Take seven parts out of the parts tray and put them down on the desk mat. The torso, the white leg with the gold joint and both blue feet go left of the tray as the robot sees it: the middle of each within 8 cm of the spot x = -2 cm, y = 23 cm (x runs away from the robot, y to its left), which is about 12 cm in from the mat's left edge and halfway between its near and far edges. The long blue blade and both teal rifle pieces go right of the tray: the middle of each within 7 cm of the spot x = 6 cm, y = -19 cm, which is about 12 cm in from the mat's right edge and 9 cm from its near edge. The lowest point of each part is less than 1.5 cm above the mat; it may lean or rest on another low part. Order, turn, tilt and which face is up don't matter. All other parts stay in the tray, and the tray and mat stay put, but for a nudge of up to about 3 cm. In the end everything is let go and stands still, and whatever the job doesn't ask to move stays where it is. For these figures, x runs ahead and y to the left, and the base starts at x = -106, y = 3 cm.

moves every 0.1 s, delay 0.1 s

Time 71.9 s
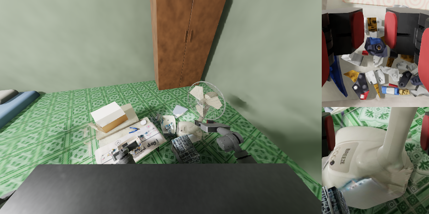C545 R603692393502568573600498499106e610631245 L416721340473587542584500554037e400634245 E500545

L499500500500500500509
hold
L500500500500500500507
L500500500500500500514
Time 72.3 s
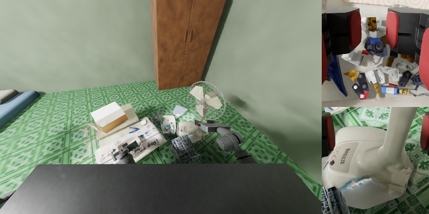C545 R603692393502568573600498499106e610631245 L416721340473587542584500554045e400634245 E500545

hold
L500500500500500500506
L500500499500500500509
hold
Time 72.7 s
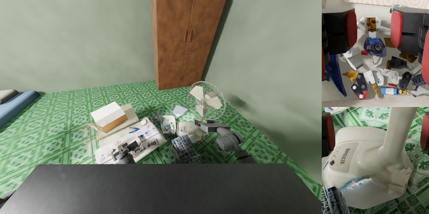C545 R603692393502568573600498499106e610631245 L416721340473587542584500554046e400634245 E500545

hold
L500499501500500500514
hold
hold
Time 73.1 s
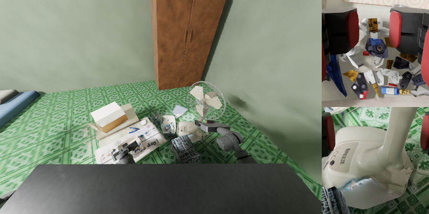C545 R603692393502568573600498499106e610631245 L416721340473587542584500554035e400634245 E500545

L500500500500500500515
hold
hold
L500500500500500500517
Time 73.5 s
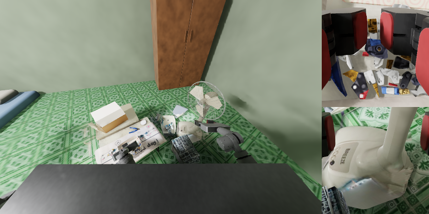C545 R603692393502568573600498499106e610631245 L416721340473587542584500554038e400634245 E500545

hold
hold
L500500500500500500513
hold
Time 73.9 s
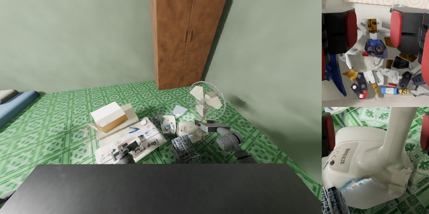C545 R603692393502568573600498499106e610631245 L416721340474587542584500554043e400634245 E500545

L500499500500500500507
L500499500500500500515
hold
L500500500500500500509
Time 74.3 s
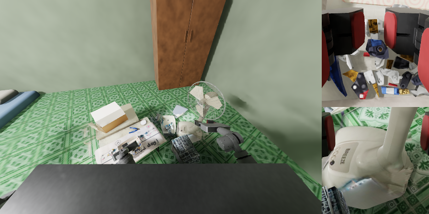C545 R603692393502568573600498499106e610631245 L416721340473587542584500554037e400634245 E500545

L500500500500500500508
hold
L500500500500500500505
L500500500500500500513
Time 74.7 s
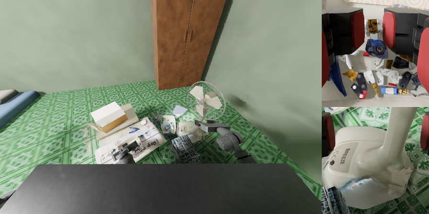C545 R603692393502568573600498499106e610631245 L416721340474587542584500554041e400634245 E500545

hold
L500500500500500500506
L500499500500500500511
hold
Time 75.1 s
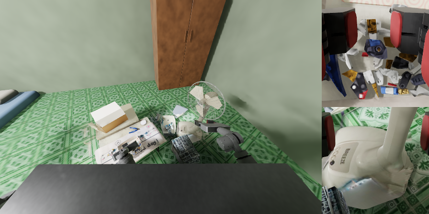C545 R603692393502568573600498499106e610631245 L416721340474587542584500554042e400634245 E500545

L500500500500500500508
L500500500500500500507
hold
hold
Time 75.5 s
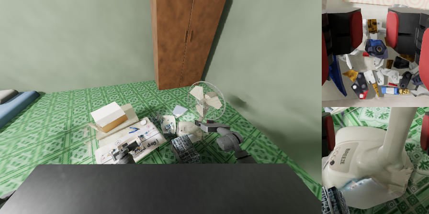C545 R603692393502568573600498499106e610631245 L416721340474587542584500554036e400634245 E500545

L500500500500500500512
hold
L500500500500500500507
L500500500500500500509
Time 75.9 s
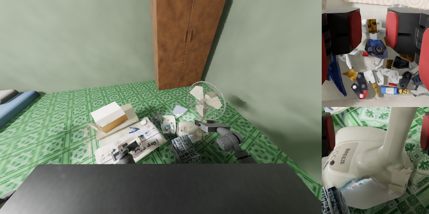C545 R603692393502568573600498499106e610631245 L416721340474587542584500554045e400634245 E500545

hold
hold
L500499500500500501517
hold
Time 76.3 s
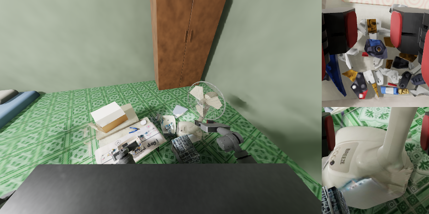C545 R603692393502568573600498499106e610631245 L416721340473587542584500554045e400634245 E500545

L499500500500500500507
L499500500500500500509
hold
hold
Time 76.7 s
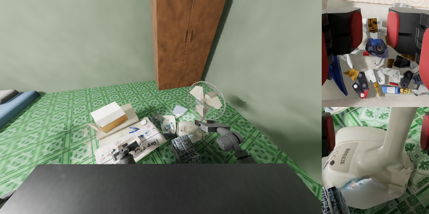C545 R603692393502568573600498499106e610631245 L416721340473587541584500554037e400634245 E500545

L500500500500500500512
hold
hold
L500500500500500500517
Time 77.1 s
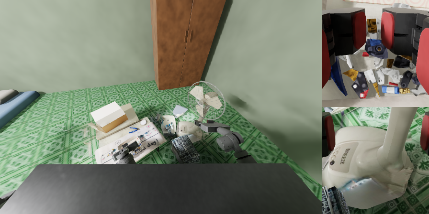C545 R603692393502568573600498499106e610631245 L416721340473587542584500554039e400634245 E500545

L500494500500500500482
L500488500500500500489
L500488500500500500510
L500487500500500500523
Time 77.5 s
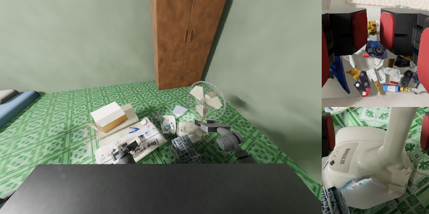C545 R603692393502568573600498499106e610631245 L416719340473587541584501554029e400634245 E500545

L500486500500500500506
L500486500
L500486500500500500540
L500486500500500500536
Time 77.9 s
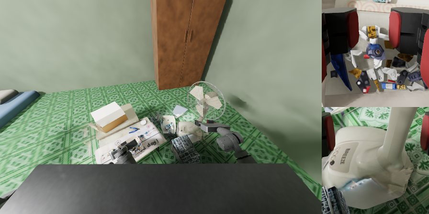C545 R603692393502568573600498499106e610631245 L416713340473587541584501554054e401634246 E500545

L500488500500500500522
L502491499499500499529
L504493497499500499539
L504493497499500499506
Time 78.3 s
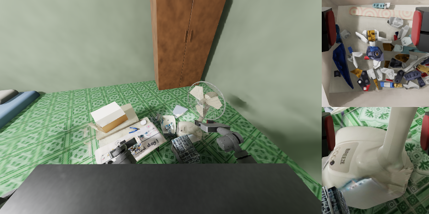C545 R603692393502568573600498499106e610631245 L416708340473587541584500554104e403634247 E500545

L504493497498500499500
L503496498
hold
hold
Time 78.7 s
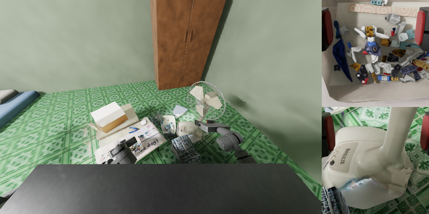C545 R603692393502568573600498499106e610631245 L418706339474588539584500554106e404634248 E500545

hold
L500503500499500499460
L500507500498500499460
L501508500499499499460
L502507500499499499460
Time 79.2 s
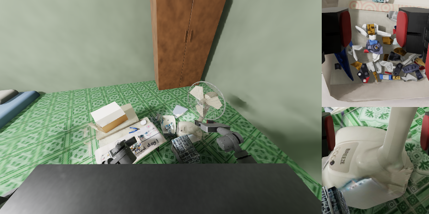C545 R603692393502568573600498499106e610631245 L418707338475589538584501554045e404634249 E500545

L501508500498500499483
L501508500498500499490
L501507500
L501508500499499499500e494499506
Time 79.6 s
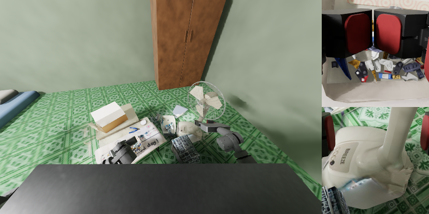C545 R603692393502568573600498499106e610631245 L418711338476590536584501555002e404633250 E500545

L501508500498499498500e493499508
L501508499
L501510500
L500513500
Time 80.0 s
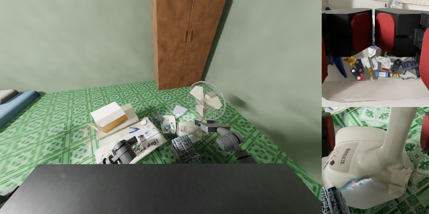C545 R603692393502568573600498499106e610631245 L419714338478591534583500556002e403633251 E500545

L500508500
L500506500e495499504
L500509500e494499504
L500510500
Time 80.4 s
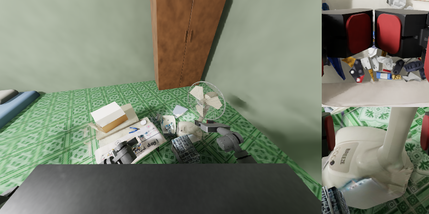C545 R603692393502568573600498499106e610631245 L419718338477591534583500556002e401633251 E500545

L500508500
L500506500
L500504500
L501502499
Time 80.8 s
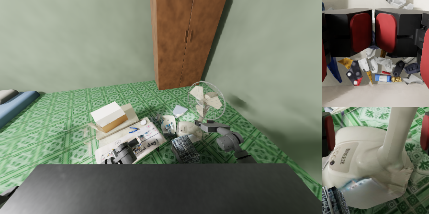C545 R603692393502568573600498499106e610631245 L420721339478591534583500556002e400634251 E500545

L501501499
L497501502
L493500504
L492499505
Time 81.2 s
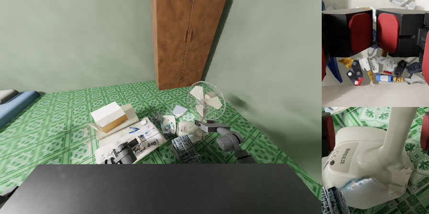C545 R603692393502568573600498499106e610631245 L419722339478591534583500556002e400634251 E500545

L492500505
L493500505
L493500505e492498507
L495496503e494498507
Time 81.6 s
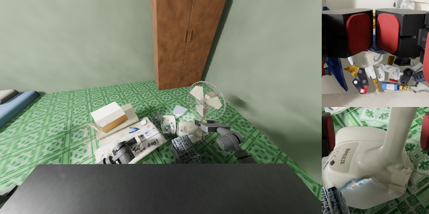C545 R603692393502568573600498499106e610631245 L416722341478591534583500556002e398633252 E500545

L498492502
L500489501
L500487500
L500488500
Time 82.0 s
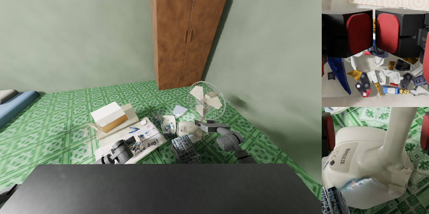C545 R603692393502568573600498499106e610631245 L414719342477591534583500556002e396633254 E500545

L500488500499500500518
L500486500499500500518
L500486500
L500490500
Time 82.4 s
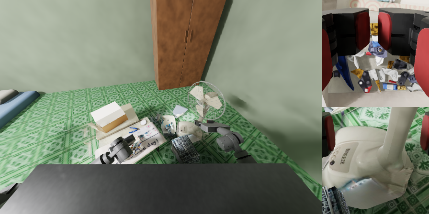C545 R603692393502568573600498499106e610631245 L414713342477592533583500556017e397633255 E500545

L501490499502500501540
L502489496504500502540
L502488495504500503540
L502489495504500503540
